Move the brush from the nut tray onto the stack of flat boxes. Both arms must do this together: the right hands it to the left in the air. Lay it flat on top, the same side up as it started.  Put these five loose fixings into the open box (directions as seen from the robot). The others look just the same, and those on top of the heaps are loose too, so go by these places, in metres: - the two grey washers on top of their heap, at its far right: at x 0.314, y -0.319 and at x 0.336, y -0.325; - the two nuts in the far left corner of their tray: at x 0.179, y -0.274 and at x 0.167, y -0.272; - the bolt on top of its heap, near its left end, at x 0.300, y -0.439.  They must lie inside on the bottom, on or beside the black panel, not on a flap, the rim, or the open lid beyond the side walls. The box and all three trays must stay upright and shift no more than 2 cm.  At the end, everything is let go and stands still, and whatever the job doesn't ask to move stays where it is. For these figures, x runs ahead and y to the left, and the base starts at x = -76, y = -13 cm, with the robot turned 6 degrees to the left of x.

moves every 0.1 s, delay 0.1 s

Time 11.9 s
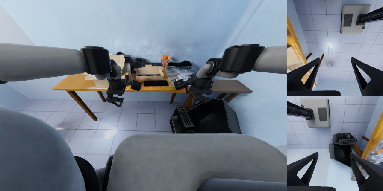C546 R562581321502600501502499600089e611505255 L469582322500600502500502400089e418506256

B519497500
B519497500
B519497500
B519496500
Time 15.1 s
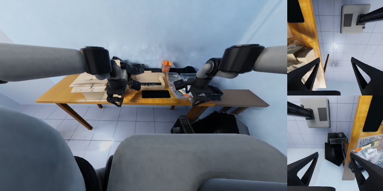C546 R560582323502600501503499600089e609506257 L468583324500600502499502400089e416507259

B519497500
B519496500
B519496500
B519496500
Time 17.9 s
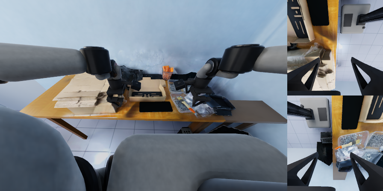C546 R561580325502600501502499600089e610504259 L468581326500600502499502400089e417505261

B520497500
B520497500
B520496500
B519496500
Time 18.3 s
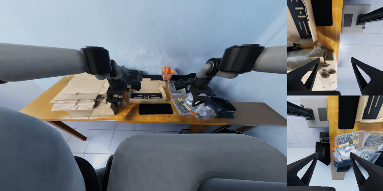C546 R562582321502600501501499600089e612506255 L470583321500600502500502400089e419506255

B519496500
B519497500
B519497500
B519497500
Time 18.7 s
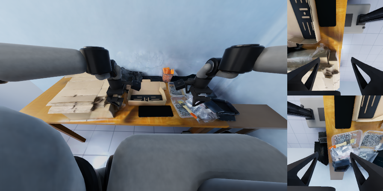C545 R562580323502600501502499600089e611503256 L469580324500600502499502400089e418504259

B519497500
B519497500
B519497500
B519497500
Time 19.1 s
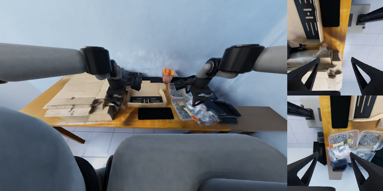C546 R563582320502600501503499600089e612506254 L471583322500600502499502400089e419507257

B519497500
B519497500
B519497500
B519497500
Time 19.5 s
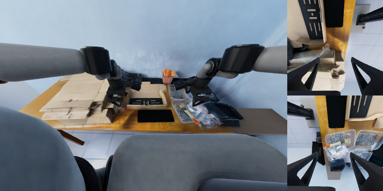C546 R562577321502600501501499600089e611501256 L469578321500600502500502400089e419502256

B519497500
B519496500
B520496500
B520496500
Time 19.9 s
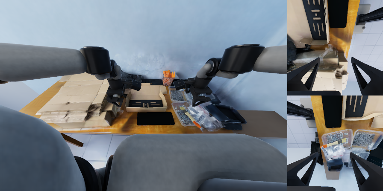C546 R563582319502600501502499600089e612506253 L471583319500600502500502400089e420507254

B520497500
B519497500
B519497500
B519497500
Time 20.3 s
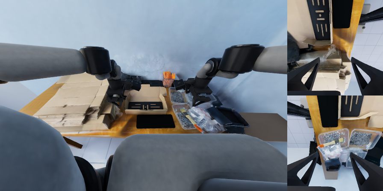C546 R565582319502600501501499600089e614505253 L472583319500600502500502400089e422506253

B519497500
B519497500
B519497500
B519497500
